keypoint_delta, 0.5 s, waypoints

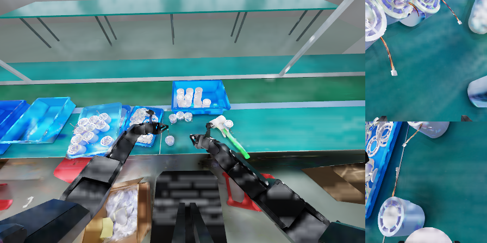R 53 554 218, -61 55 57, 75 63 19, 29. L -121 576 298, 77 51 38, 64 -63 -45, 46. Base. Camera 692, -1 87 50, 100 1 0

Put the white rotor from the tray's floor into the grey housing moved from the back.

R515496481541554497546520502 L512500517478546514438512542
